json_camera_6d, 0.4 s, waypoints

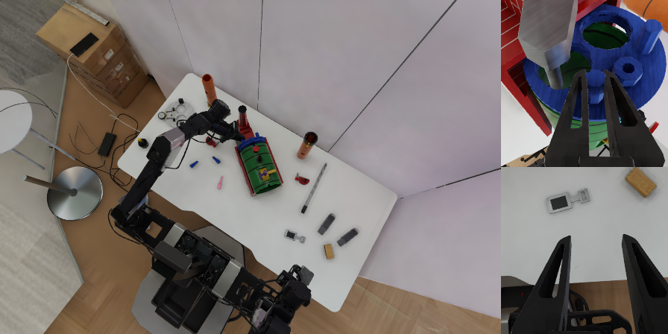R 165 356 996, 40 -34 85, 81 57 -15, 37. L -38 -124 1266, 74 30 60, 67 -42 -62, 14. Camera 1323, 0 -26 -97
{"right": {"position": [0.165, 0.356, 0.996], "rotation": [0.431, -0.747, -0.506, 0.807, 0.571, -0.155], "gripper": 0.037}, "left": {"position": [-0.038, -0.124, 1.266], "rotation": [-0.062, -0.856, 0.514, 0.666, -0.419, -0.617], "gripper": 0.014}}

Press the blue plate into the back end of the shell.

{"right": {"position": [0.165, 0.356, 0.995], "rotation": [0.431, -0.746, -0.507, 0.807, 0.570, -0.154], "gripper": 0.037}, "left": {"position": [-0.036, -0.119, 1.274], "rotation": [-0.055, -0.855, 0.515, 0.667, -0.416, -0.618], "gripper": 0.000}}
